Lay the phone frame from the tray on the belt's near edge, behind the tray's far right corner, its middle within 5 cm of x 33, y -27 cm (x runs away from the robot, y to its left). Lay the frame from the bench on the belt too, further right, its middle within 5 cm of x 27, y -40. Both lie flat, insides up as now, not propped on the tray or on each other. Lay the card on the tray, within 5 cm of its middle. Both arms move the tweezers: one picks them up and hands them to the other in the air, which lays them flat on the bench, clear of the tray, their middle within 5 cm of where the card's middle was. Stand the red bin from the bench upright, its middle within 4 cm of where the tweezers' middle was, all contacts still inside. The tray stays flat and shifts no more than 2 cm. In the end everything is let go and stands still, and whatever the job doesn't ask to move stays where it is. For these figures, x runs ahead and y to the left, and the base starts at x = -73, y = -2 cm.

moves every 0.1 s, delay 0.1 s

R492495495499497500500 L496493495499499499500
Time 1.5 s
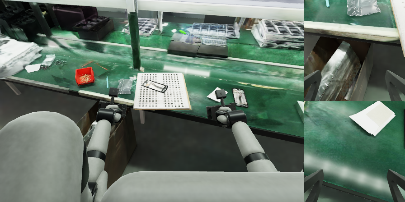C546 R587655384513565575598479501089e576603266 L447653387489564576598520498089e456603268

R484489490498494500500 L493485491498499498500
R466488480497488501500 L481479477496497497495
R451494470495484503500 L472482462492495495495
R441501461493481503500 L466488450489494493492
R440502458493479502500 L465491447489494492492
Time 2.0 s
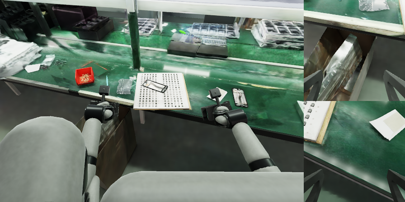C546 R573649377501567574597480517089e580603260 L438645377488570570599513504083e453604261

R439501458494478502500 L466495448489494492492
R440502459493479502500 L468498450489494492492
R440504458493479502500 L476503460492495493492
R440503459494479502500 L481505469494497495492
R442503460494479502500 L492509481496499496492
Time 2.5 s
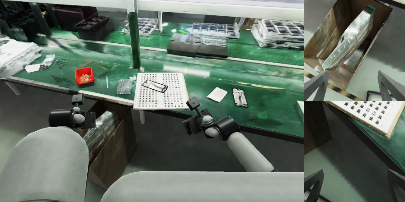C546 R542649359472573562585488552089e586601253 L421643354490582556599503514067e448605251

R442504461494479502500 L495509489497500498492
R445503466495480501500 L500505496499500499492
R446505467496481501500 L500503498500500499492
R458509473496484501500 L500502499500500499492
R467511478497488501500 L500501500500500499492
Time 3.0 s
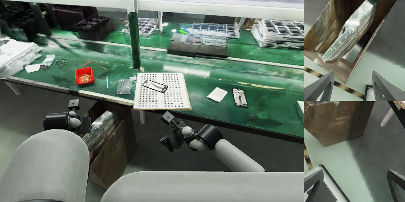C546 R514653340452577541562497578089e588599256 L420645350491584554599501515051e447605248

R479508489499492501500 L500501500500501499492
R485508493499495501500 L500500500500501499492
R494505498 L500500500500500500495
R495501498
R496498498
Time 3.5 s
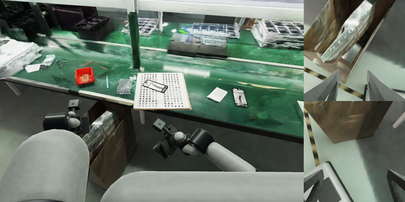C546 R507657336448578535555500583089e586599258 L420645350492584554599500515038e447605248

R497499498
R497499498
R497499498
R498499498
R499499499
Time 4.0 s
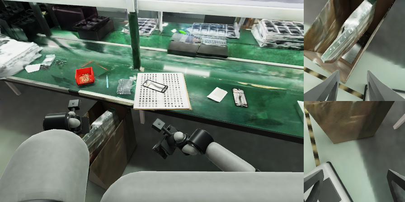C546 R506657336448578534555500584089e586599259 L420645350492584554599500515038e447605249

hold
B505500501
B510499501
B515499501
B518498501
B520498501
B520497501
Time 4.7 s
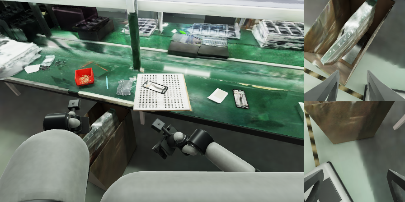C547 R505659334447578534555500584089e585601256 L419648348492584554599500514038e446607246

B520497502
B520497502
B519497502
B519497501
B519497501
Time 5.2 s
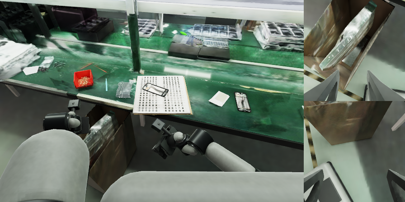C546 R505660336447578534554500584089e586602259 L419649350492584554599500515038e447608249

B520497501
B520497502
B520497502
B520497502
B519497502
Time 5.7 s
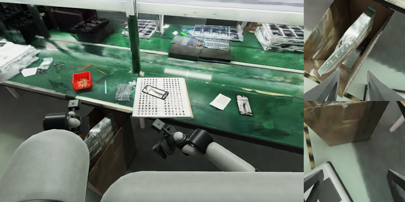C546 R505658337448578535555500584089e584600259 L419646352492584554599500514038e446605250

B519497501
B519497501
B520498502
B520498502
B520498502
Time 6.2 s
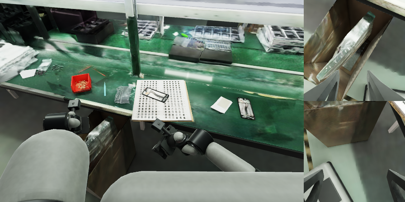C546 R504660332447578534554500584089e585602254 L418649345492584554599500515038e446608244

B520497501
B519497501
B519497502
B519497502
B520497501
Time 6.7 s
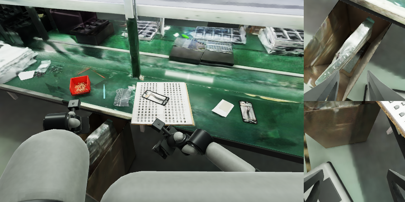C546 R507661333447578534555500584089e587602255 L421649347492584554599500514038e449608246

B520497501
B520497501
B520497502
B519497502
B519497502
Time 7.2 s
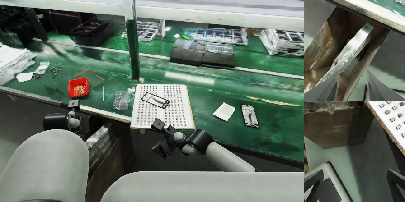C546 R507660337447578534554500584089e588602260 L421649350492584553599500515038e449608249

B519497502
B520497501
B520497501
B520497502
B520497502
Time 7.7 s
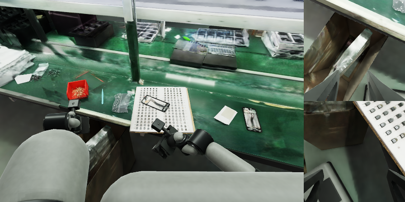C546 R507658338447578534554500584089e587600260 L421646351492584554599500515038e448605250

B519497502
B519497501
B519497501
B520497501
B520497502
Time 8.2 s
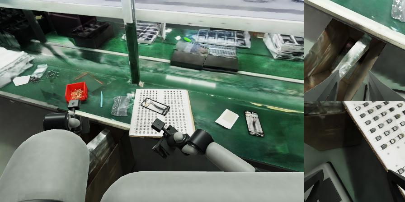C546 R506658335447578534555500584089e586600257 L420646349492584554599500515038e447605248

B520497502
B520498502
B519498501
B519498501
B519497501
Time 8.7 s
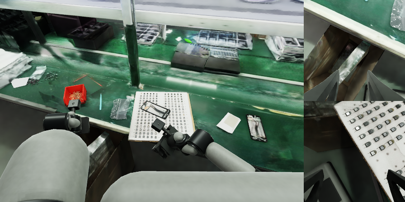C546 R504657336447578534554500584089e585599259 L418645350492584554599500515038e446604249

B520497502
B520497502
B520497502
B520497501
B519497501
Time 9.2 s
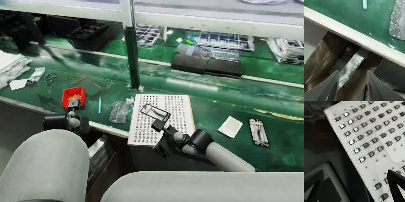C545 R505658338448578535555500583089e585600260 L420646352492584554599500514038e446605251

B519497502
B519497502
B520497502
B520497501
B520497501
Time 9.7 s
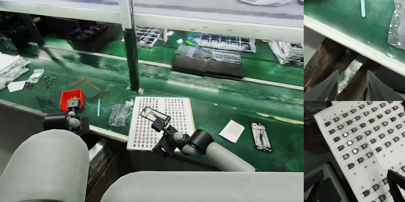C546 R504656337448578535555500583089e583598259 L418645352493584554599500514038e444604251

B520497501
B519497502
B519497502
B519497502
B519497502
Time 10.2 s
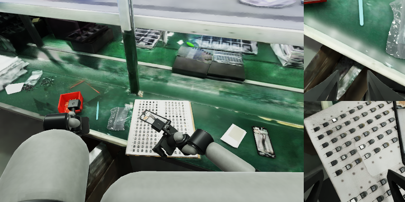C546 R506658331448578535555500583089e586600253 L420647346492584554599500514038e447606244

B520497501
B520497501
B520497501
B520497502
B520497502
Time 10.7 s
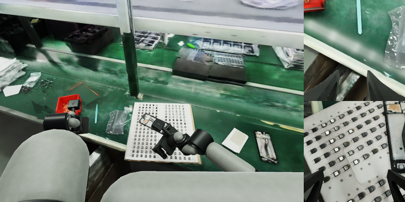C547 R506662334447578533553500585089e588603258 L420650346491584553599500517038e450609245

B519497502
B519497501
B519497501
B519497502
B520497502
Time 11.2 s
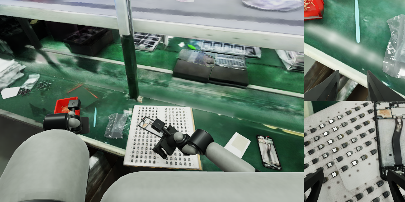C545 R508650341447578534554500584089e589592263 L423639355492584554599500515038e450598254

B520498502
B520498501
B520497501
B520497501
B519497502
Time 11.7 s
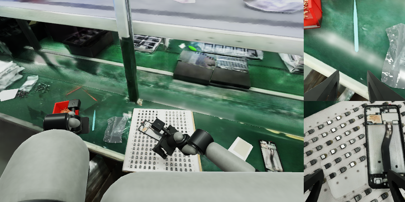C546 R501658333448578535555500583089e581600255 L416646348492584554599500514038e442605246

B519497502
B519497502
B519497501
B520497501
B520497501
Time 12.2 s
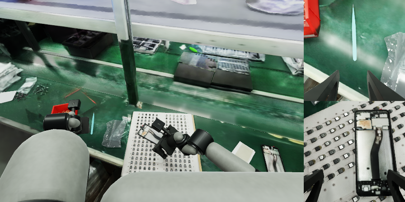C546 R505656336447578534554500584089e586598259 L419645349492584554599500515038e447604248

B520497502
B520497502
B519497502
B519497502
B519497501
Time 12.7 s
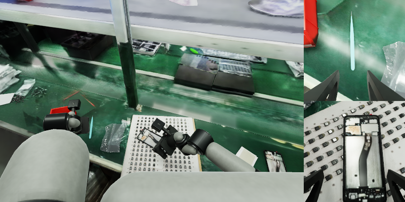C546 R508655335447578535555500584089e588596257 L422643349492584554599500514038e449602248

B520497501
B520497501
B520497502
B520497502
B519497502
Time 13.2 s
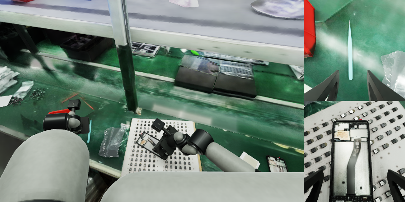C546 R505659335448578535555500583089e584601257 L419648350493584554599500514038e445607248

B514498501
B509499501
B505499500
hold
hold
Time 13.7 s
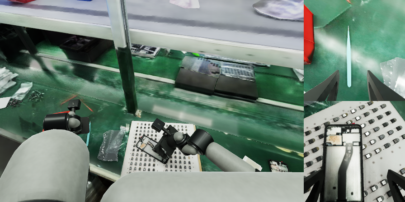C546 R504659335447578534555500584089e584601257 L418647349492584554599500515038e445606248

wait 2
R493505496
R485509492501499500500
R482513490
R485515489
R493515494
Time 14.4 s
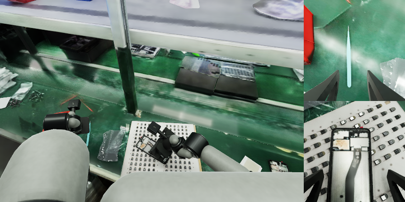C546 R500658334447577535553499585089e582599258 L419644350492584554599500515038e446603248

R496514496
R499512498
R500510498
R500506499500500500495
R500505499500500500495
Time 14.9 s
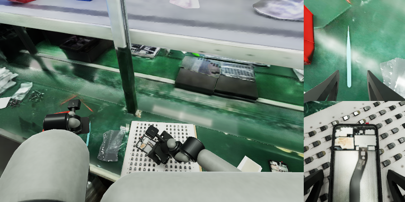C546 R498663333446577534553499585087e580600257 L419644350492584554599500515038e446603248

R500505498499500499492
R501505498499500499492
R501504499500500499492
R501504499500500499492
R501503499500500499492
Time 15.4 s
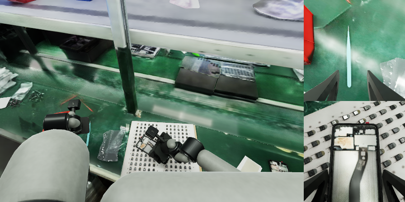C546 R498663333447577535553499585074e580600257 L419644350492584554599500515038e446603248

R501503499500500500492
R501496499499500500495
R501488499499500500495
R500479499500500500506
R499475500
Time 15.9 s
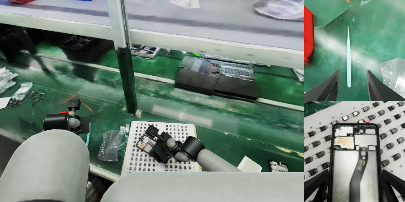C546 R499661333447577535553499585074e580600257 L419644350492584554599500515038e446603248

R499480500
R500486500
R500493499
R500496499
R500498500
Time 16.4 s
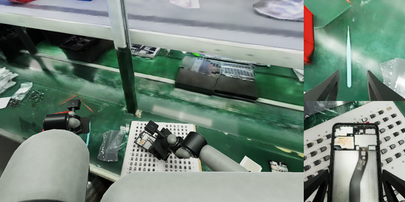C546 R498654333446577535553498585074e582599258 L419644350492584554599500515038e446603248

R500498500
R500498500
R500498500
R500498500
hold
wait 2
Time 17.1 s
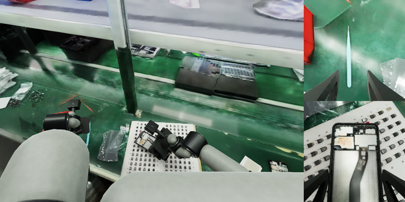C546 R498654333447577535553499585074e582599258 L419644350492584554599500515038e446603248

hold
R506492505500502500500
R511485509500504500500
R528484524500510500500
R543488536501515499500
R554495541500519499500
R552501536499519500500
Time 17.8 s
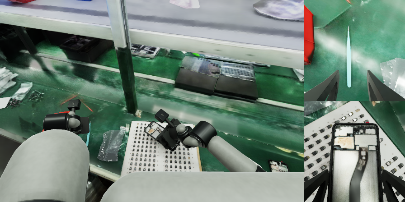C546 R511647343453577543565498576074e584598258 L419644350492584554599500515038e446603248

R554505538499519500500
R551506540499519501500
R553510540499520501500
R553511539499520501500
R552512540500519501500
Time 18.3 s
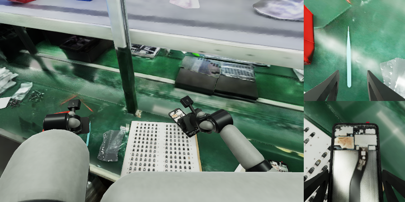C546 R539649362470578555587498550074e581600259 L419644350492584554599500515038e446603248

R552511543501519501500
R549512544501518501500
R547514542501517501500
R535515533501513500500
R526515525501510500500
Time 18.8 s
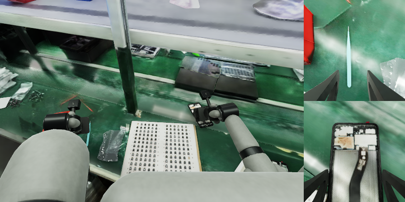C546 R564658380487578561598500522074e574599269 L419644350492584554599500515038e446603248

R513516514501505500500
R508516507501503500500
R503513502
R503509502
R503505502
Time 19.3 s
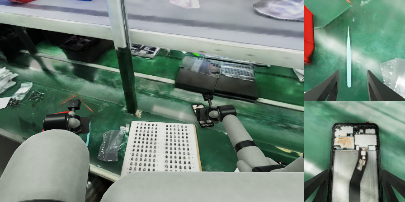C546 R568665385490578562599500515074e571597276 L419644350492584554599500515038e446603248

R503503503
R503502502501500500516
R503501502501500500516
R503501501501501500511
R504502500
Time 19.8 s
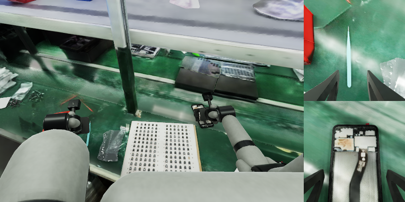C546 R568665386491577563599500515088e570597276 L419644350492584554599500515038e446603248

R503503499
R502503499
R502503498
R501502499
hold
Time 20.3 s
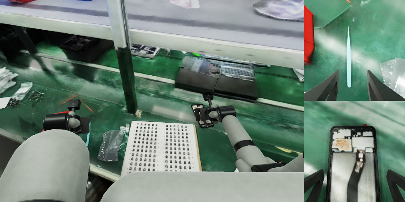C546 R569665386491577563599499514088e570597276 L419644350492584554599500515038e446603248

R500502498
hold
hold
hold
hold
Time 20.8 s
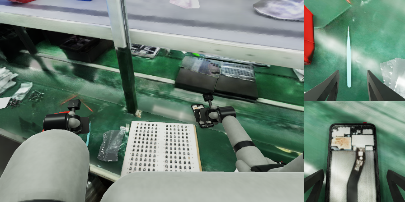C546 R569666385491577563599500514088e570598275 L419644350492584554599500515038e446603248

hold
R500489500
R501479500
R511473485498502500500
R523474467496504500500
R535486449494507499500
R539495441492507499500
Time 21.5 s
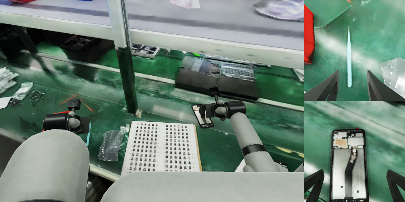C546 R575653379493578563599500511088e574600268 L419644350492584554599500515038e446603248

R538500439492507500500
R537499441493507500500
R535501441493507501500
R533503441493507501500
R534504441493506501500
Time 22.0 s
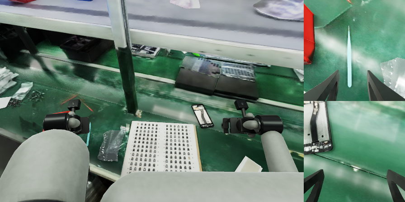C546 R595651351502584555600500496088e580604246 L419644350492584554599500515038e446603248

R533505441493506501500
R533506442493506501500
R531507442493506502500
R532508442493507502500
R533508442493507501500
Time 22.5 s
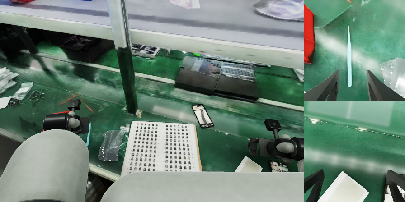C546 R615652323508588546599500483088e581602227 L419644350492584554599500515038e446603248

R530511445493506502500e505488468
R529512448494506502500e505487471
R523514458495505501500
R518515467496504501500
R508514482498501502500
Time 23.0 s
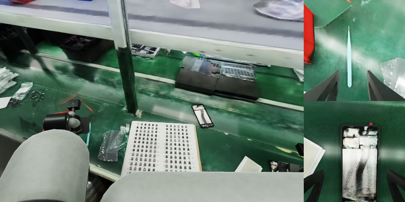C546 R630656298513592536596498472088e582598214 L419644350492584554599500515038e446603248

R506511490
R501506497
R499503499
R498502500
R498502500
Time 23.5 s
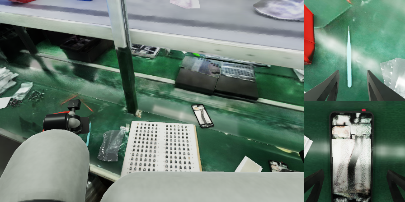C546 R632660294512593535596499471088e582597212 L419644350492584554599500515038e446603248

R498502500
hold
R498505505
R497509510
R497511513
R501508514
R502508508
R502508504
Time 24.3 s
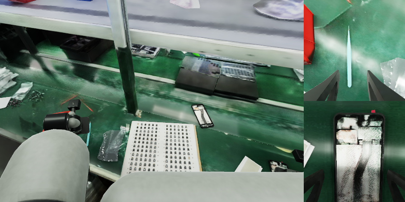C546 R630665298510593535596501472088e583598215 L419644350492584554599500515038e446603248

R502506502
R501504502
R501502503500500499495
R501502503500500499495
R501501503500500499492
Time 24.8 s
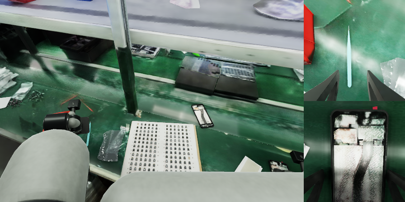C546 R631668297510593535596500472085e583598216 L419644350492584554599500515038e446603248

R501501503500500499492e495504504
R500500503500500499492e494504504
R500500503500501499492
R499500502500500500492
R499500502500500500492
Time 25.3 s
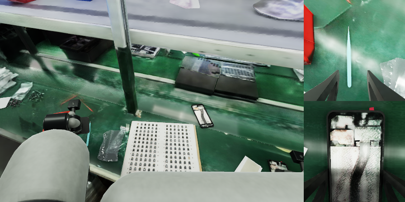C546 R631668298511593535596499472074e582599216 L419644350492584554599500515038e446603248

R499493502500500500495
R499486501500500500495
R500478501500500500506
R502474501
R499481500
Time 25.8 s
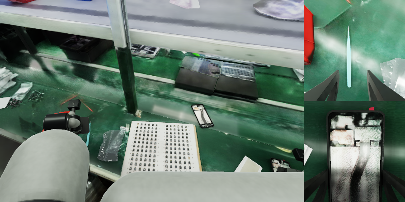C546 R631663298511593535596499472074e582599216 L419644350492584554599500515038e446603248

R499486500
R500493499
R500496500
R500497500
R500497500
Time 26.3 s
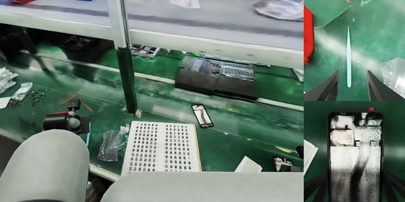C546 R631659298511593535596499472074e583598215 L419644350492584554599500515038e446603248

R500497500
R500497500
R500498500
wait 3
R497492507500498500500
R494485514500496500500
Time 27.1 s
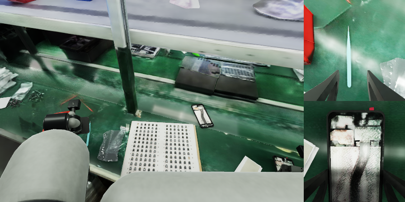C546 R631658298511593534596499472074e584598216 L419644350492584554599500515038e446603248

R487483535501489499500
R483484553502484499500
R476490566501479500500
R479493568501479499500
R478496570502479499500
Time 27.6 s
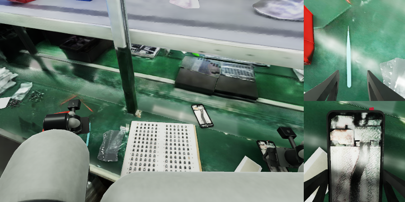C546 R621653318501594535600501495074e594594227 L419644350492584554599500515038e446603248

R480496571502479498500
R481499570502479498500
R482500571503479498500
R484502570503480498500
R483504568503480498500
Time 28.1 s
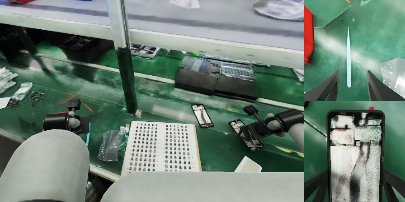C546 R609658349487594533595502532074e604585254 L419644350492584554599500515038e446603248

R486504557503485499500
R484506545503489500500
R490510526502494500500
R492514513501496500500
R494513505
